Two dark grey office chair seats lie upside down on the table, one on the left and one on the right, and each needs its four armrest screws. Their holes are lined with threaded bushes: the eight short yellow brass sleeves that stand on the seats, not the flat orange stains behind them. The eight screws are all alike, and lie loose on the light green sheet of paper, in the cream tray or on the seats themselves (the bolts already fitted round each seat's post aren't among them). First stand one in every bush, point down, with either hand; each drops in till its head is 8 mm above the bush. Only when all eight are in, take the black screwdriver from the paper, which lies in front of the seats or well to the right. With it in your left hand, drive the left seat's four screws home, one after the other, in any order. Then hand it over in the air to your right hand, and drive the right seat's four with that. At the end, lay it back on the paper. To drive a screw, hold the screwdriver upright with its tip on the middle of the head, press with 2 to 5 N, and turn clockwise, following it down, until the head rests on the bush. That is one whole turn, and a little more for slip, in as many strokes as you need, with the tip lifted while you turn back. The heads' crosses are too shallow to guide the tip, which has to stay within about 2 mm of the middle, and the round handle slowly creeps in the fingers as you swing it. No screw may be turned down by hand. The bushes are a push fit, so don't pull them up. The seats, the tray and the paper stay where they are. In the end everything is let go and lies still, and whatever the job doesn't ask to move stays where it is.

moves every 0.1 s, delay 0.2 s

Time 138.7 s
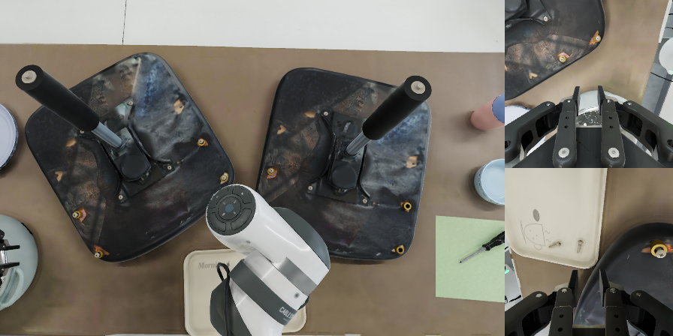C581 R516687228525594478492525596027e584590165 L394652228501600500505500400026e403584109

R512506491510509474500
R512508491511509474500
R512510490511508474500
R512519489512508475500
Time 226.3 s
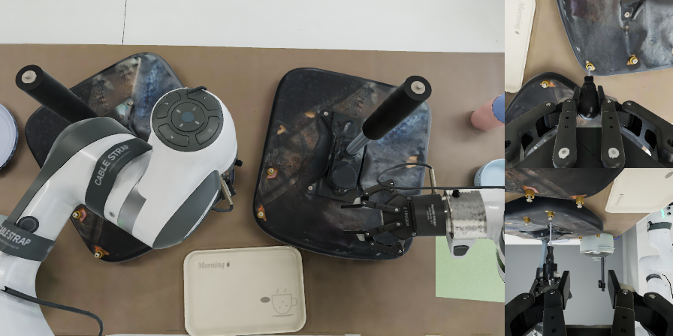C581 R547659245409542495505499400045e604580140 L486663269499600500459500591026e423591167

L501501501
L501503501
L501503501
L501503501
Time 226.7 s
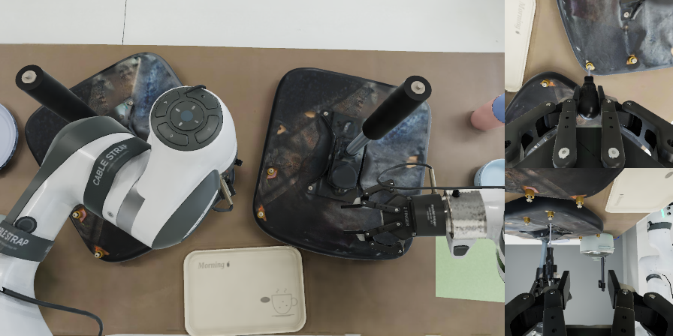C581 R547659245409542495505499400045e604580140 L486663270500600500459500591026e423591167

L501504501
L501504501
L501504501
L501504501
L501504501
L501504501
L501503501
L501502501
hold
L501501501
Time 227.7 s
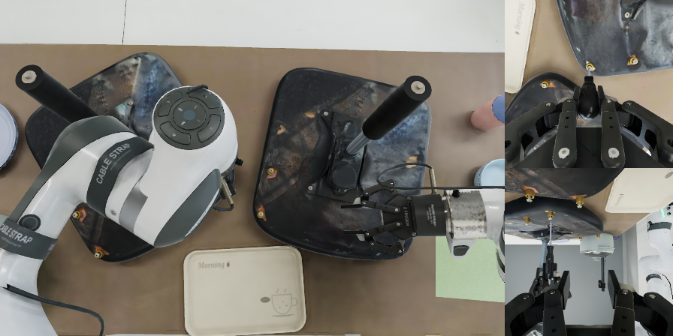C581 R547659245409542495505499400045e604580140 L486664270499600499459500591026e423591168

hold
hold
hold
hold
hold
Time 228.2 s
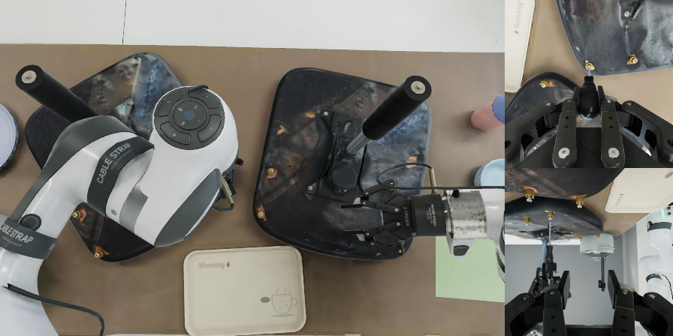C581 R547659245409542495505499400045e604580140 L487664270499600500459500591026e423591168

hold
hold
hold
hold
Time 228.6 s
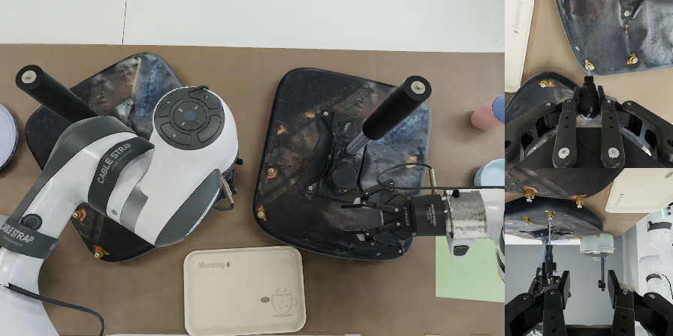C581 R547659245409542495505499400045e604580140 L487664270500600500459500591026e423591168

hold
hold
hold
L499501499
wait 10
L499500499499501500490e500500500
L499500499499504500490e500500500
L499501499499508500490e500500500
L499501499499513500490e500500500
L499501499499518500490e500500500
L499501499499522500490e500500500
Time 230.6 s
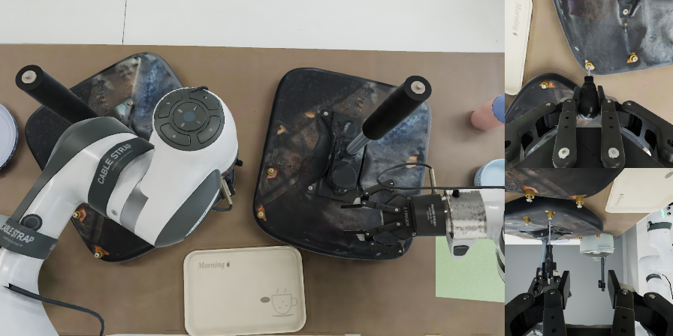C581 R548659245409542495505499400045e604580140 L487664270500600500464500593026e423591168

L499501499499526500490e499500500
L499501499499528500490e499500500
L498501499499531500490e499499499
L498501499500533500490e499499499
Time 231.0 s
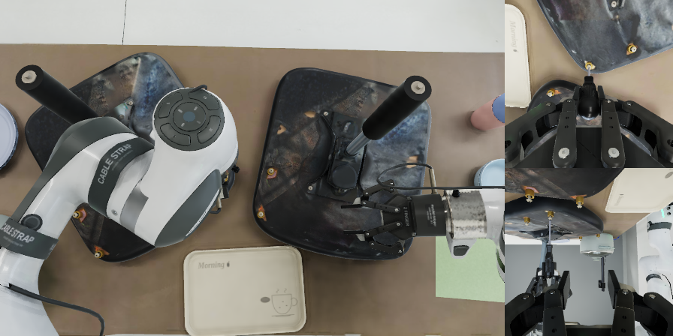C581 R548659245409542495505499400045e604580140 L487664270500600500486500599026e423591168

L498501499500534500490e499499499
L498501499500534500490e499499499
L498501499499534500490e499499499
L498501499499534500490e499500500
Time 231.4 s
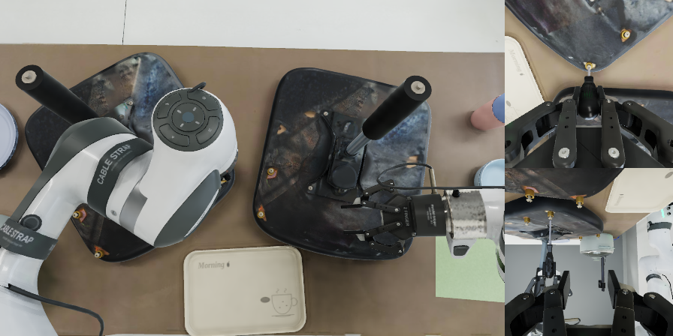C581 R548659245409542495505499400045e604580140 L487665270500600500520500598026e423591168

L498501499499532500490e499500500
L498501499500530500490e499500500
L498501499500527500490e499500499
L498501499500524500490e500500499
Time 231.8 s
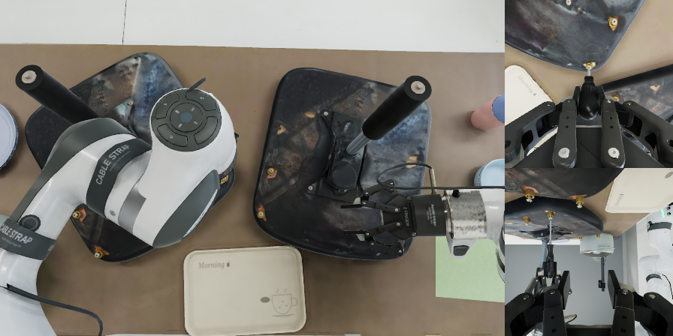C581 R548659245409542495505499400045e604580140 L486665269500600500553500585026e423591167

L498501499500521500490e500500500
L498501499499516500490e500500500
L498501500499511500490e500500500
L499501500499506500490e500500501
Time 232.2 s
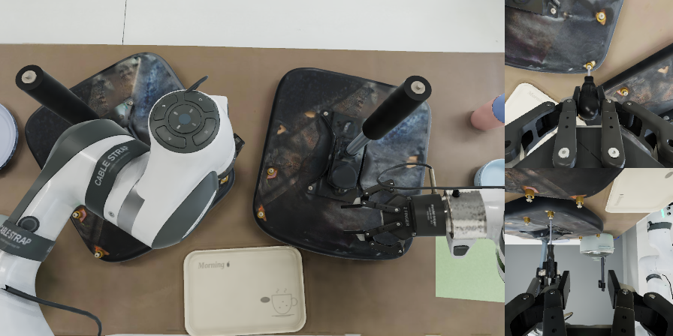C581 R548659245409542495505499400045e604580140 L486665269500600500572500569026e422590167

L499501500499503500490
hold
hold
hold
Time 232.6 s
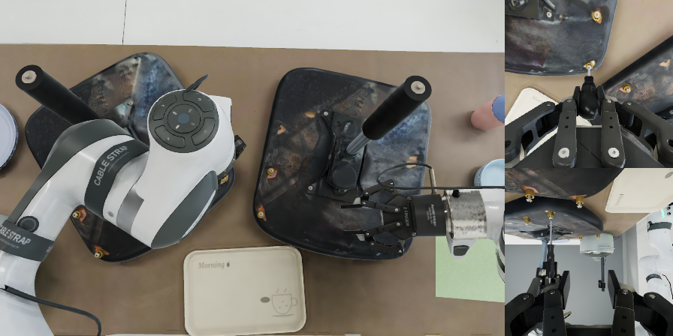C581 R548659245409542495505499400045e604580140 L486665269500600500576500565026e422590167

hold
hold
hold
hold
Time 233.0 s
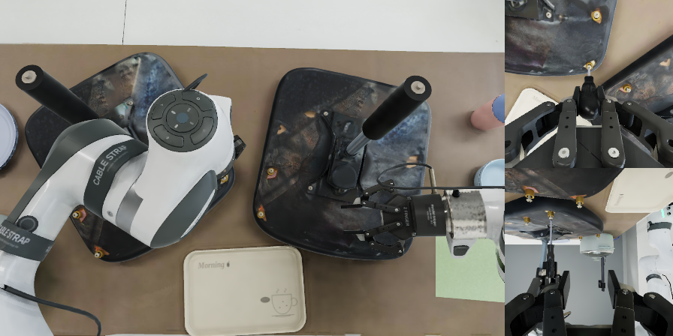C581 R548659245409542495505499400045e604580140 L486665269501600500577500564026e422590167

L499501499500501501490e501500501
L499501499500505501490e501501501
L499501500500510501490e501501501
L500501500500516501490e501501501
L500501500500521501490e501501501
L500501500500526501490e501501502
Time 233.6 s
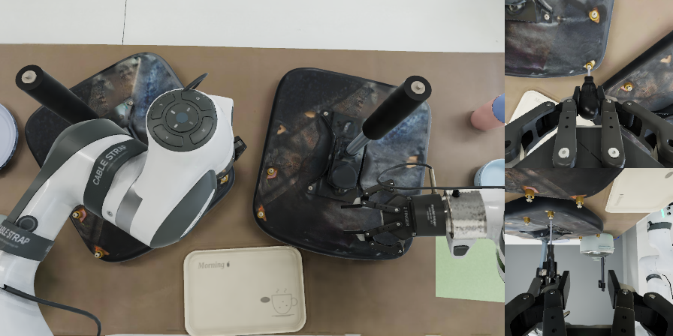C581 R547659245409542495505499400045e604580140 L486665269501600500581500559026e422590167

L500501500500529501490e502501502
L500501501500533501490e502502502
L501501501500535501490e502502503
L501502501500537501490e502502503
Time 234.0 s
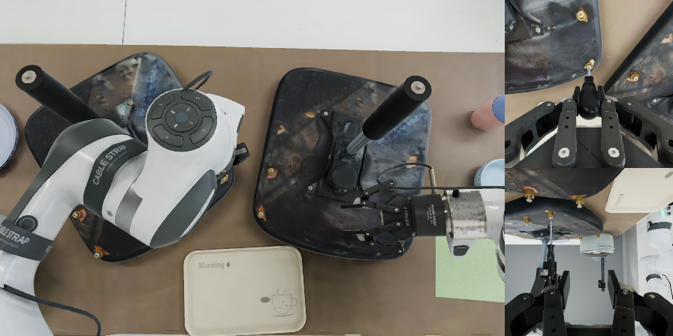C581 R547659245409542495505499400045e604580140 L486665269501600500594500535026e422590167

L501502502500537501490e503502503
L501502502500537501490e503503504
L501502502500536501490e503503504
L502502503500535501490e503503504
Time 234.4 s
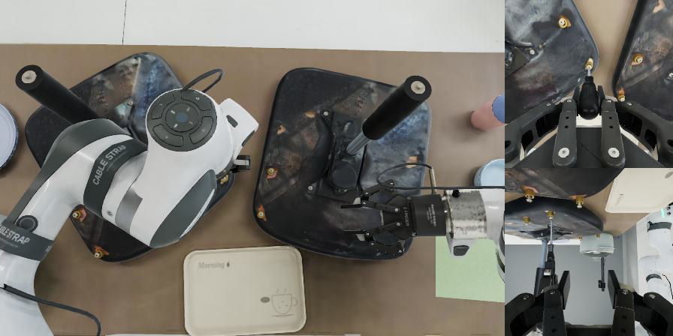C581 R547659245409542495505499400045e604580140 L485665269501600500600499497026e422590167

L502502503500532501490e504503505
L502501503500528501490e504503505
L502501503500524501490e504503505
L502501503500519501490e504503505
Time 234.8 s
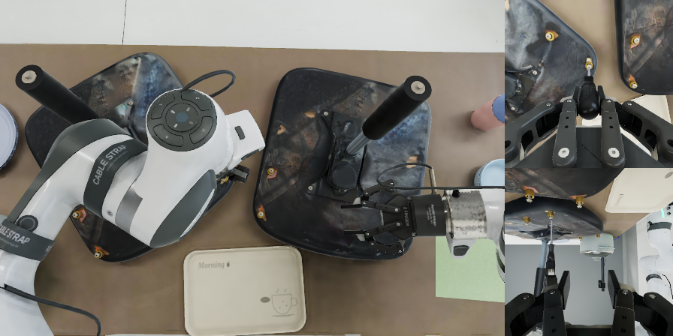C581 R547659245409542495505499400045e604580140 L485665269500600500592499462026e422590167

L502501504500513501490e504503505
L503501504500507501490e504503505
L503501504500503501490
L503501504
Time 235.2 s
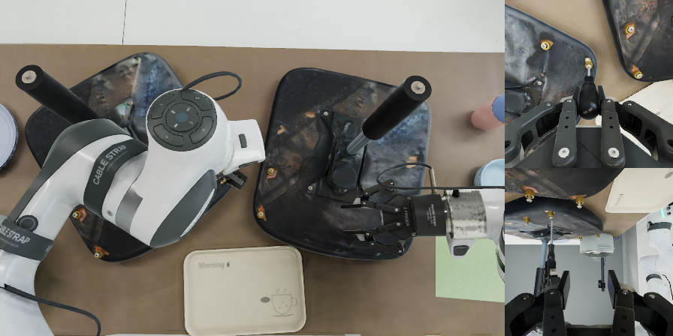C581 R547659244409542495505499400045e604580140 L485665269500600499583499445026e422590167

L503501504
L503501504
L503501504
L503501504
L503501504
L502501503
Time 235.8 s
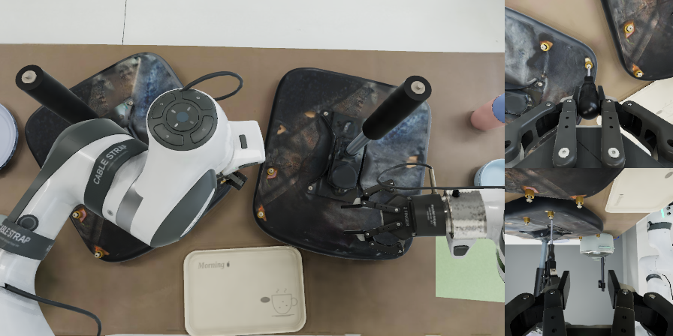C581 R548659244409542495505499400045e604580140 L485665269500600499583499444026e422590167

L502501503
L502501503
L501501502
L501501502
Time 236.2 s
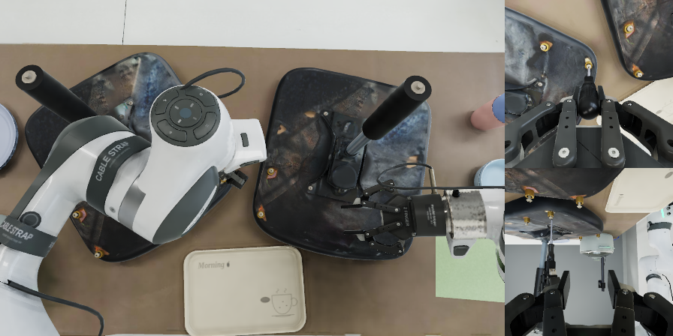C581 R548659244409542495505499400045e604580140 L485665269500600498583499443026e423591168

L501490502
L501480502
L501480502
L502481503
L501486504
L501490503
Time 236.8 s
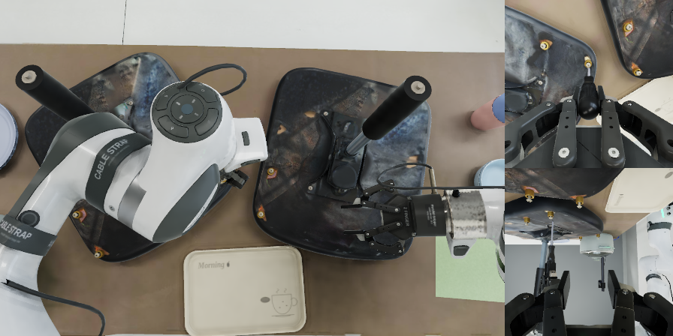C581 R548659244409542495505499400045e604580140 L485664269499600497582499443026e423591169

L501492503502482500490
L500491503502463500490
L501490503503447501490
L500490503503440501490
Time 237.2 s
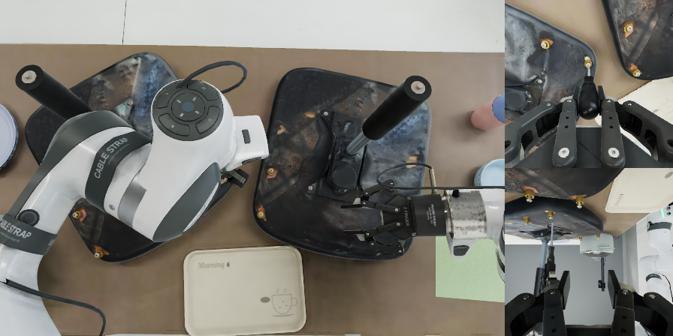C581 R548659244409542495505499400045e604580140 L486664269499600497586499450026e423592169

L500491503503457500490
L500493503503474499490
L499494503503488499490
L500496503503493499490
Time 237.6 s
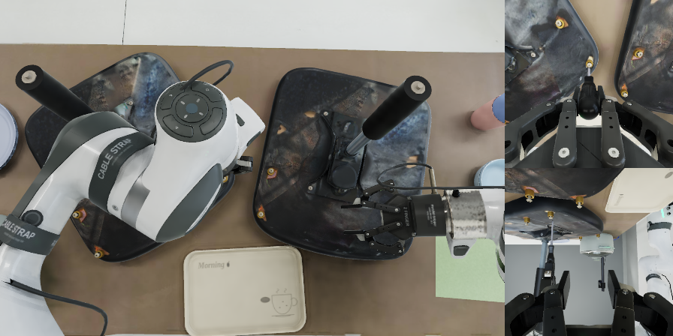C581 R548659244409542495505499400045e604580140 L486664269498600497600502496026e424592169

L500496502503495498490
L500496502503496498490
L500495502503496498490
L500495502503496498490
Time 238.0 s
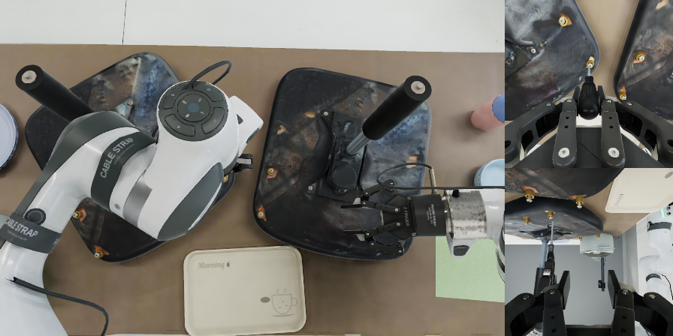C581 R548659244409542495505499400045e604580140 L486665269498600497600502501026e424592169

L501495502503496498490
L501494502503496498490
L501494502503496498490
L501493502504497498490
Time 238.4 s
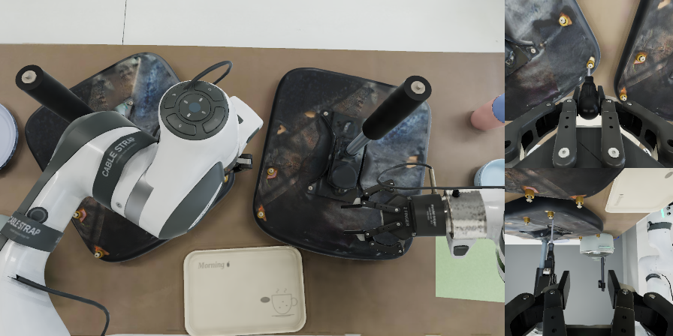C581 R548659244409542495505499400045e604580140 L486666269498600496600503501026e424592170

L501493502504497498490
L500493502504497498490
L499494500503497498490
L499494499502498498490
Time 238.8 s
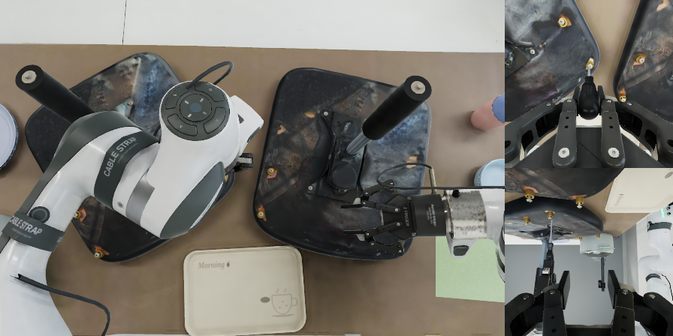C581 R548659244409542495505499400045e604580140 L486666269498600497600502502026e424592170

L499495499502499498490
L499496499
L499498498
L499500498
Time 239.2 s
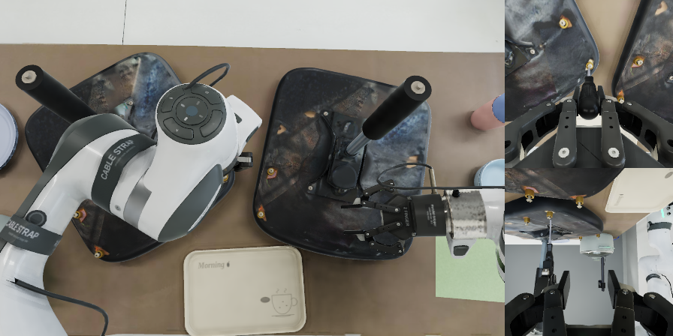C581 R548659244409542495505499400045e604580140 L486665270499600499600501504026e424592168

L499503496
L499504496
L499504496
L500503496
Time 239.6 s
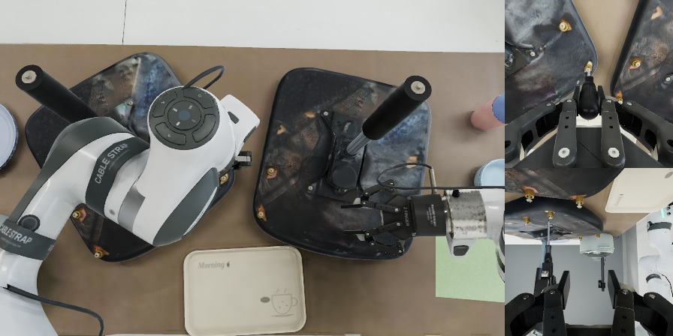C581 R548659244409542495505499400045e604580140 L486664270500600501600500504026e423591167

L500502497
L500501498
L500501498
L500502498
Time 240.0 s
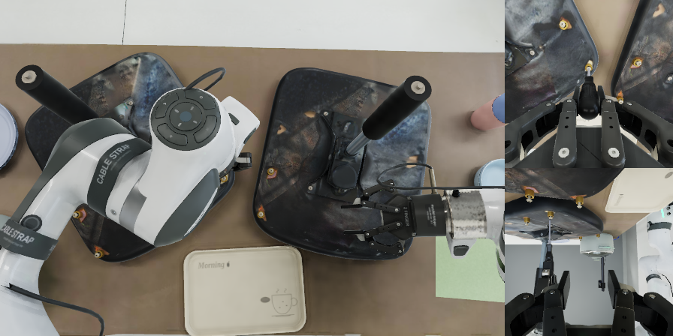C581 R548659244409542495505499400045e604580140 L486665270500600500600500504026e423591167

L500502498
L500502499
L500502499
L500503499
L500503499
L500503499
L500503499
L500503499
L500503500
L500503500
L500503500
L500503500
L500503500
L500503500
L500503500
L500503500
L500503500
L500503500
L500503500500501500490e500501501
L500503500500505500490e500501501
L500502500500511500490e500501501
L500502500500519500490e500501501
L500502500500525500490e500501501
L500502500500530500490e500501501
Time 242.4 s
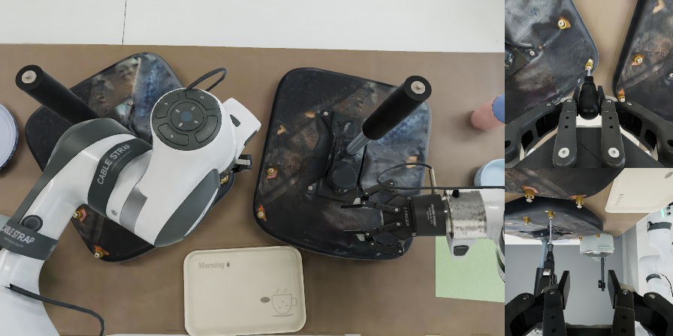C581 R548659244409542495505499400045e604580140 L486665269500600500600500499026e423591167

L500502501500534500490e500501501
L500502501500536500490e500500501
L500501501500538500490e500500501
L500501501500538500490e500500501
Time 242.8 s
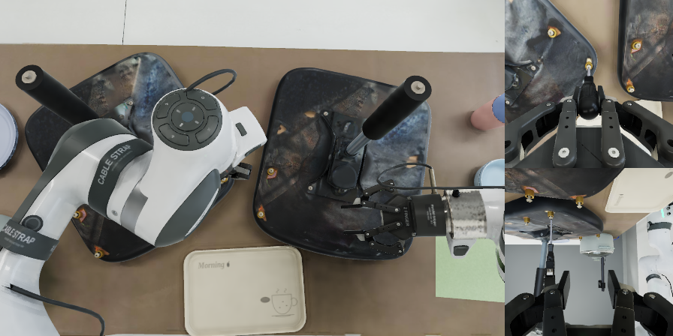C581 R548659244409542495505499400045e604580140 L486665269500600499595500470026e423591167

L500501502500538500490e500500501
L500501502500536500490e500500501
L501499504501532499490e500500501
L501497507502528498490e500500501
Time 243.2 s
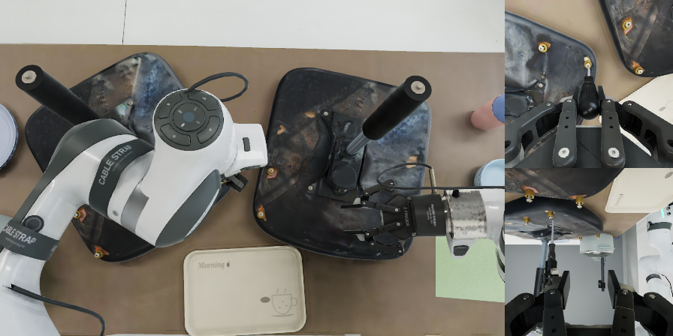C581 R548659244409542495505499400045e604580140 L485666268499600498577500436026e423591167

L501495508502522498490e500500500
L502494508503516498490e500500500
L501494509503509499490e500500500
L501494509503505499490
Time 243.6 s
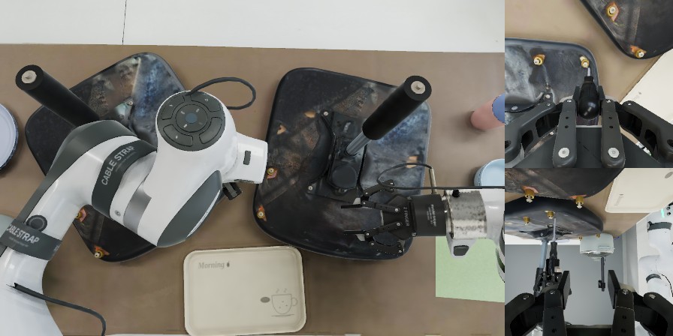C581 R548659244409542495505499400045e604580140 L485667267499600497557498418026e424591167

L501494509503503499490
L501494509503503499490
L501494509503502499490
L501494509503501499490
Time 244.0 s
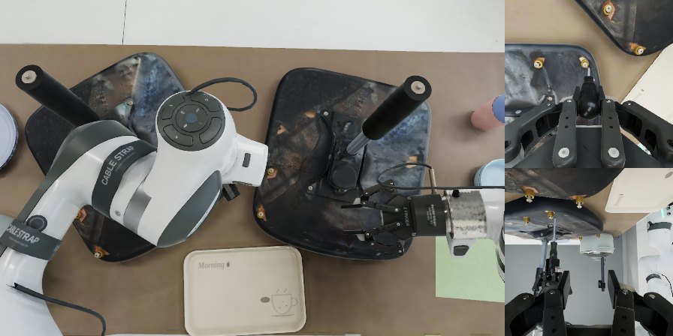C581 R548659244409542495505499400045e604580140 L485667267499600497553498415026e424591167

L501494508503501499490
L500495507
L500496505
L500498502
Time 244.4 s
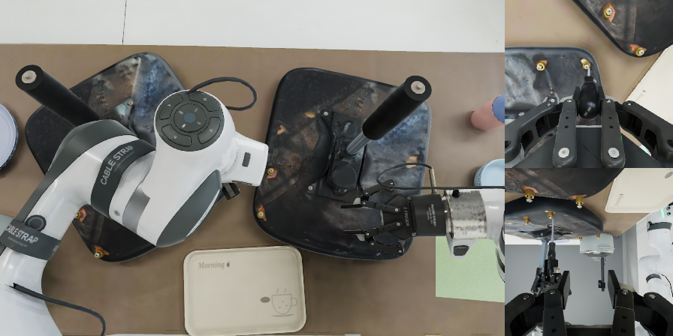C581 R548659244409542495505499400045e604580140 L486666268500600499552499414026e423591167

hold
hold
hold
hold
L500501501
L499502501
L499502501
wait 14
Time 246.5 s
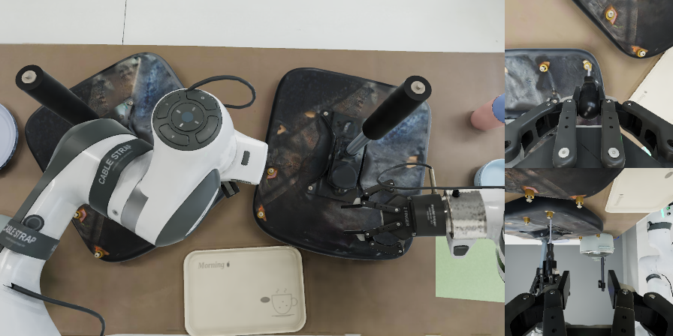C581 R548659244409542495505499400045e604580140 L486666269500600500551500414026e423591167

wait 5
L501494500
L501489500
L501488500
L501486500
L501486499
L500485499
L500486498499478500490
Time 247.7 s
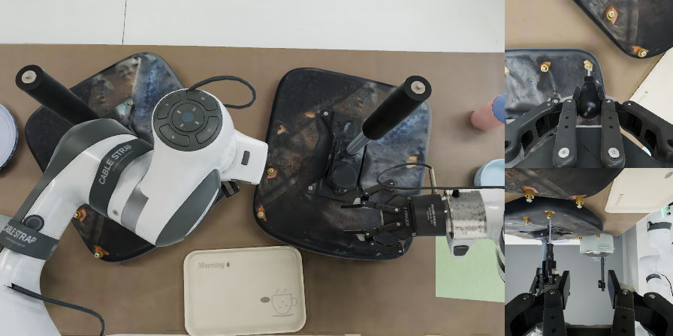C581 R548659244409542495505499400045e604580140 L486665270500600500551500414026e423591167

L500489497499457500490
L500492495498439500490
L501494493498432500490
L502495492498429500490
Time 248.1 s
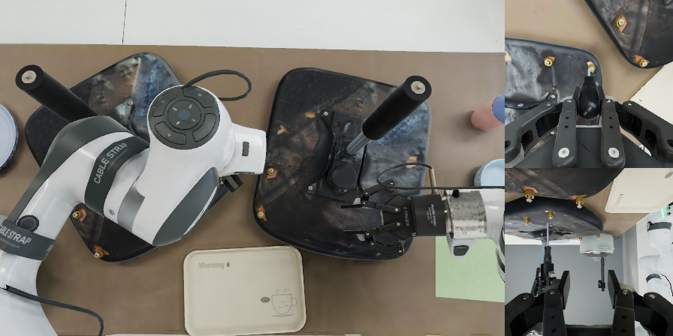C581 R548659244409542495505499400045e604580140 L485663271500600502570502429026e424591167

L502495492497428499490
L501496492497428499490
L501496492497428499490
L502497492497427498490
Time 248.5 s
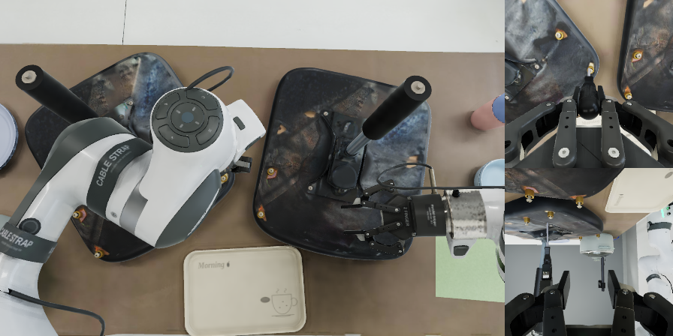C581 R548659244409542495505499400045e604580140 L486663271499600503600502493026e424591167

L503498491497427498490
L504499491496449498490
L504500491496470497490
L504502491495486497490
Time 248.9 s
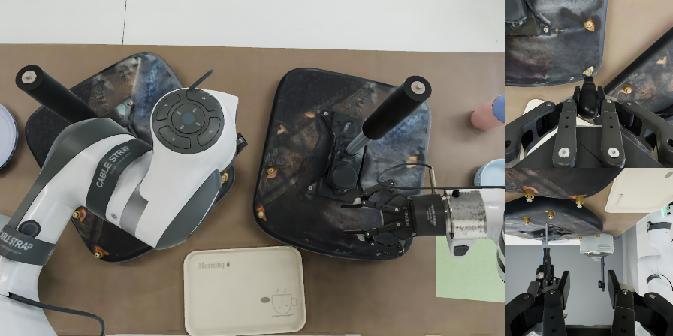C581 R548659244409542495505499400045e604580140 L485663272497600504580500561026e425591166

L504502491495492497490
L505503490495495497490
L506503490495496497490
L506503490495497497490
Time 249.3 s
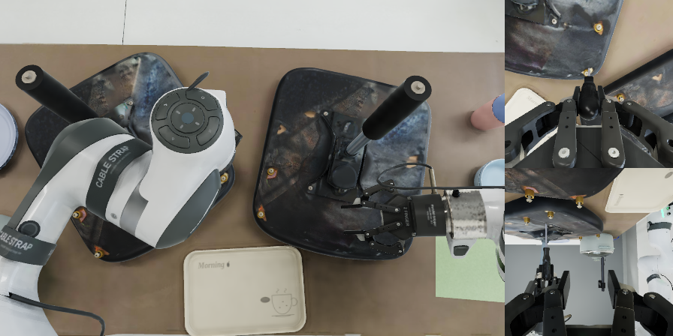C581 R548659244409542495505499400045e604580140 L485663272497600504569499572026e425591166

L506502490495497497490
L506502490495497497490
L506502490496497497490
L506502490496497497490
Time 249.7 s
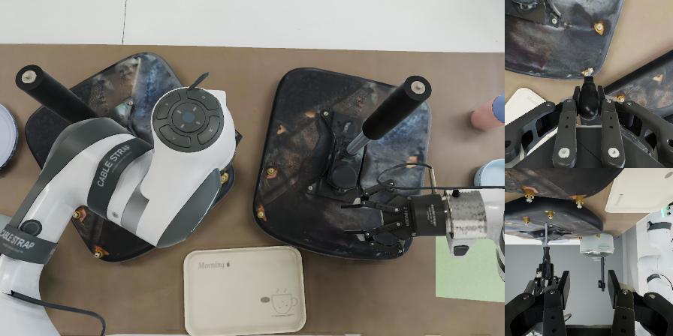C581 R548659244409542495505499400045e604580140 L485663272497600503569499573026e425591166

L504501492496497498490
L502501493497498499490
L500501496
L500500498
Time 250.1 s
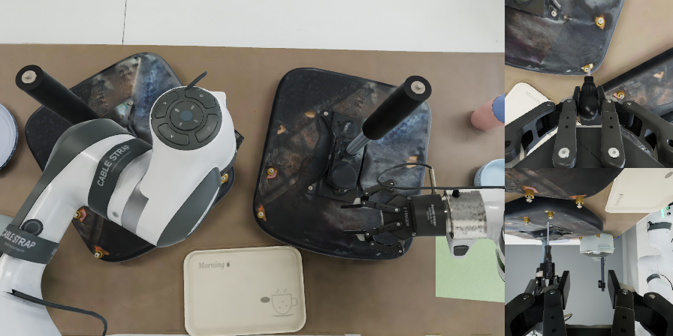C581 R548659244409542495505499400045e604580140 L486664270500600501567500574026e425591166

hold
L500500500
L500501500
hold
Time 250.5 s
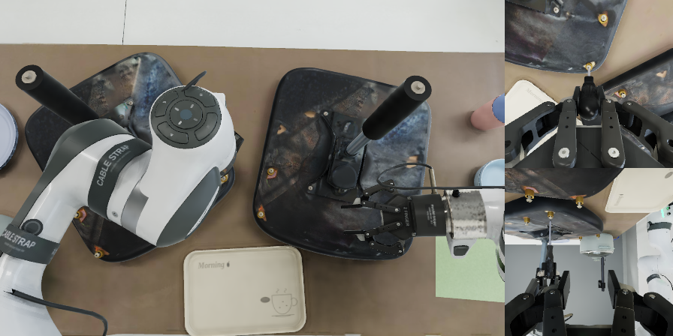C581 R548659244409542495505499400045e604580140 L486664270500600499567501575026e425591166

hold
hold
L500502500
hold
hold
hold
L500501501
L500501501
hold
L500501501
L500501501
L500502501
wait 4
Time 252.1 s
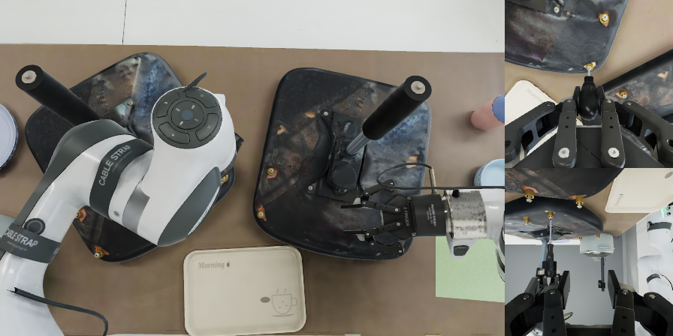C581 R548659244409542495505499400045e604580140 L486665270499600499567501575026e426591166

hold
hold
hold
hold
hold
hold
hold
hold
L500501500
hold
L500502500
hold
L500502500
L500502500
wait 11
L500502499500502500490e500500500
L500502499500507500490e500500500
L500502499500514500490e500500500
L500502499500522500490e500500500
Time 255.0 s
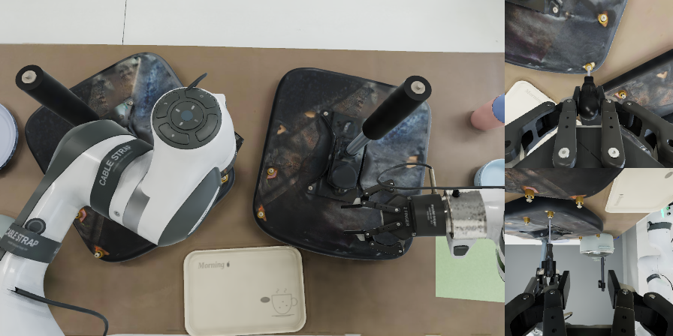C581 R548659244409542495505499400045e604580140 L486665270500600500567500574026e426591166

L500502499500528500490e500500500
L500501498500533500490e500500500
L500501498499536500490e500500500
L500501498499538500490e500500500
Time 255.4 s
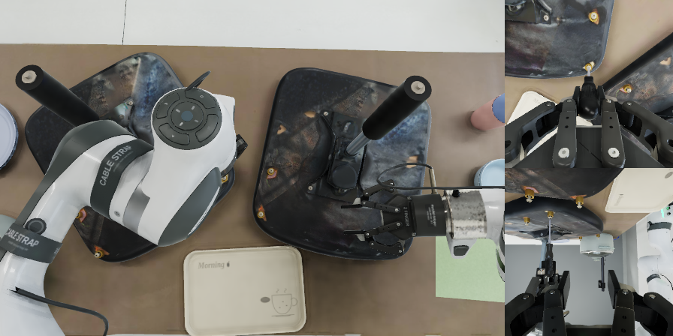C581 R548659244409542495505499400045e604580140 L486666270500600500581500558026e426591166

L500501498499538500490e500500500
L500501498499536500490e500500500
L500501498499532500490e500500499
L500501498499526500490e500500499
